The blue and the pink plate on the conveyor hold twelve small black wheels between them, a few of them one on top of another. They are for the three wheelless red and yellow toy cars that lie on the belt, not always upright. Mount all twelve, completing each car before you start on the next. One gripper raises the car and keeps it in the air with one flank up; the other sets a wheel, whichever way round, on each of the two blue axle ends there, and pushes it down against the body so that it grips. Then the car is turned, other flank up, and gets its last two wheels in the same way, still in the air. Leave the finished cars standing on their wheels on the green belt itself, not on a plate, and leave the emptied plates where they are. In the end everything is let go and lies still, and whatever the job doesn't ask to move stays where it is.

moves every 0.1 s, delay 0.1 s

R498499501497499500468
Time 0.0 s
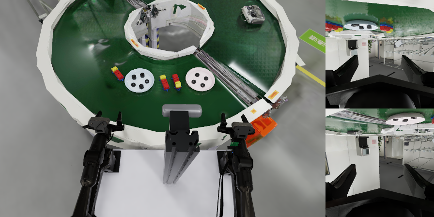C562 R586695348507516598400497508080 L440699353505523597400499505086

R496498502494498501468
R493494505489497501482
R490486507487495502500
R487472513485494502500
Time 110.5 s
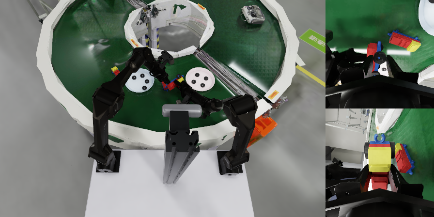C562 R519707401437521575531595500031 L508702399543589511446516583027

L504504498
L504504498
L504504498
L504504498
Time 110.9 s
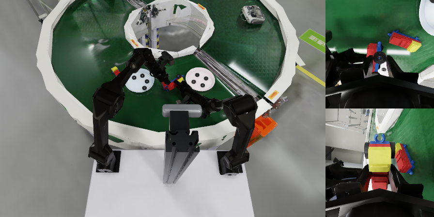C562 R519707401437521575531595500031 L509702399543589511446516583027

L503505498
L504505498
L504505498
L504505498
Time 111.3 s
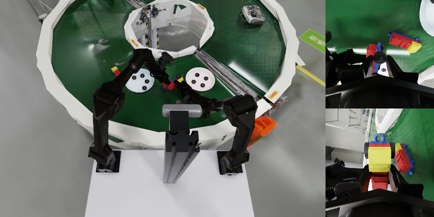C562 R519707401437521574531595500031 L509703399543589512446516582027

L504507497
L505508497
L505510497
R500498500 L506511497498501500490
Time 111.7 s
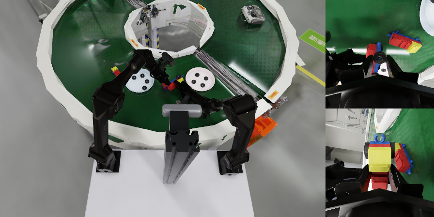C562 R519708401437522574532595499031 L509704399543589512446515583027

R500497501 L507514497
R499496501 L507515497497501500490
R499496501 L508517496497501500490
R499495501 L508519496497501500490
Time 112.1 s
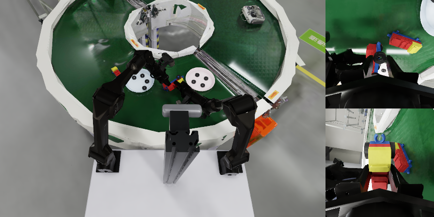C562 R519709401437522574532595499031 L509705399543589513446515583027

R499495500 L507518496497501500490
R499494500 L507516496497501500490
R498493500 L505508497497501501490
R498493501 L503500498496501501490
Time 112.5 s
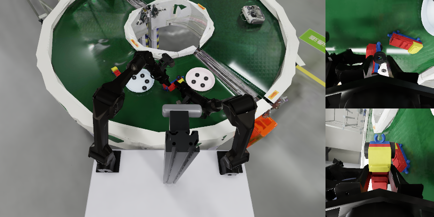C562 R520710401437523574533594498031 L509705399544589513446515583027

R498493501 L504501497496501501490
R499496500 L503504497496500501490
L502507497497500501490
L502508497497500501490
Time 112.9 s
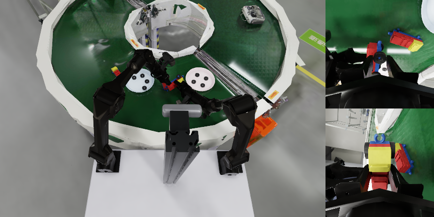C562 R519708401437521575531595500031 L510704399544589512447515583027

L502509497497500501490
L502509497497500501490
L502508497497500501490
L501507497
L501504499
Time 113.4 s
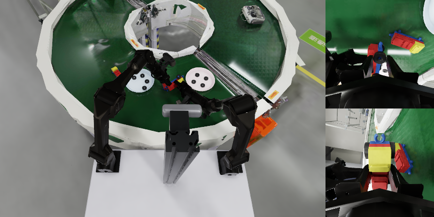C562 R519708401437521574532595500031 L510706398543590510446517583027

hold
hold
L500500499500501500516
L500500500500501500516
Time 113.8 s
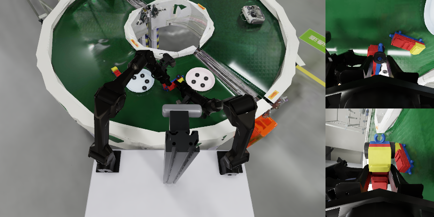C562 R519708401437521574531595500031 L510706398543590510446517583031

L500499500500501500510
hold
hold
hold
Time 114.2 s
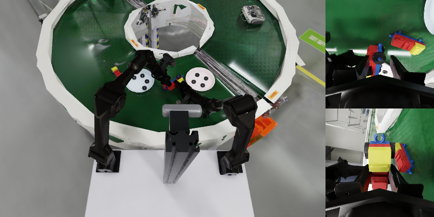C562 R519708401437521574531595500031 L510706398543590510446517583041

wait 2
L497489499501499500500
L493479499502498499500
R504500504493504502490 L489471500504497498500
R508501507486507503490 L485463502505496498500
R512504508480511504490 L477467506506496498500
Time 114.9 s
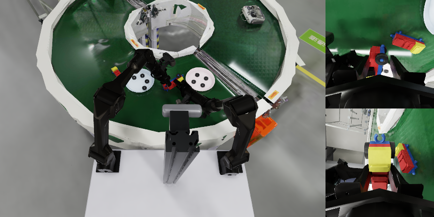C562 R519705402437520575528596497031 L509701397544589510447516583041

R515509509477513504490 L469475509505495499500
R516511509476515505490 L463486514505494499500
R516511509476515505490 L461495515504492500500
R516511508476516506490 L467503517504487502500
